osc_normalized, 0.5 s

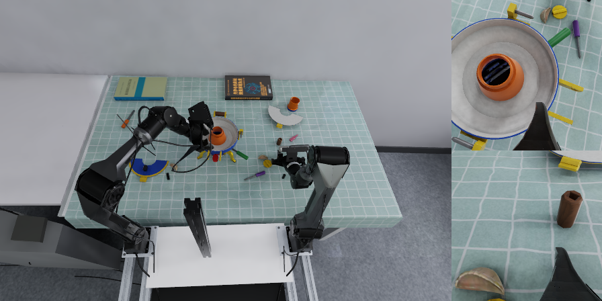R 365 -290 38, 86 6 -50, 7 -100 0, 35. L 297 43 240, 17 -53 -83, -96 -27 -2, 58. Camera -194 -8 968, 52 -2 -85, -1 -100 2

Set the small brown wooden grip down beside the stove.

[0.208, 0.049, 0.008, 0.009, -0.012, -0.254, 0.27, 0.000, 0.000, 0.000, 0.000, 0.000, 0.000, -0.16]
